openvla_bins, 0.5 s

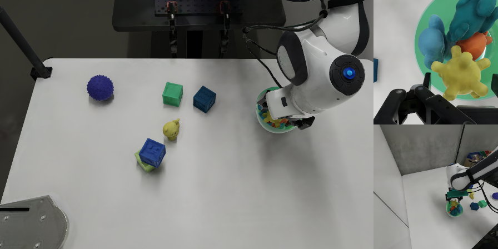R 256 -25 845, -8 18 98, 85 52 -3, 79. Camera 836, 0 -46 -89

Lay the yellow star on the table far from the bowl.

128 128 128 128 128 128 113
